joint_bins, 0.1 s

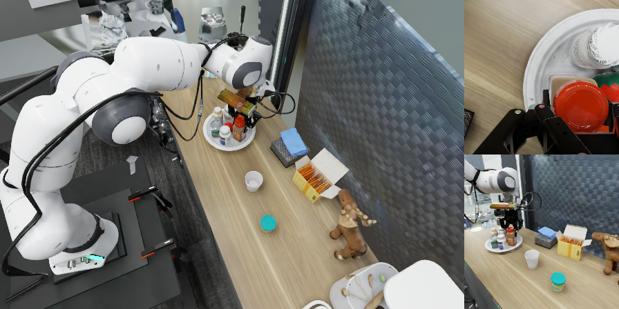R joints 15 38 5 -85 -7 109 -8, 611 196 68, -23 -13 -96, -50 86 0, 50. Camera 355 -364 873, 19 48 -85, 93 -37 0

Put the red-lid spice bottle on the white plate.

128 127 128 128 128 127 128 169
